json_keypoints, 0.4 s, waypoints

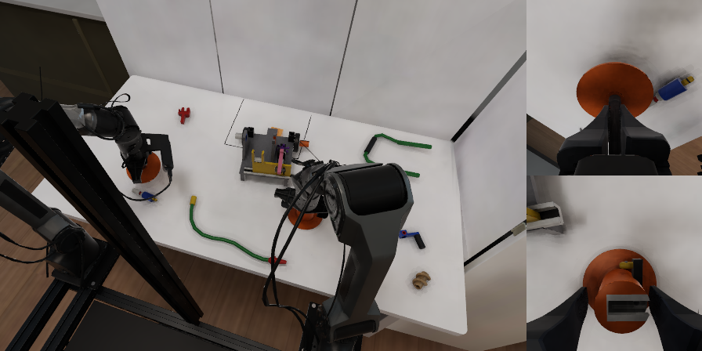R 284 -182 34, 25 -1 -97, -3 -100 0, 70. L 264 294 83, 18 25 -95, -84 -46 -28, 10. Camera -159 -195 799, 55 16 -82, 29 -96 0
{"right": {"points": [253.5, -181.7, 150.5, 285.3, -137.4, 34.6, 282.6, -227.4, 34.4]}, "left": {"points": [242.5, 264.1, 197.0, 251.1, 287.1, 78.6, 276.0, 300.7, 86.8]}}

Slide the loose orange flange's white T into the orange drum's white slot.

{"right": {"points": [253.6, -172.9, 209.2, 286.5, -129.8, 93.9, 280.7, -215.2, 92.1]}, "left": {"points": [204.8, 212.9, 193.2, 251.7, 238.3, 85.2, 267.1, 245.8, 95.5]}}
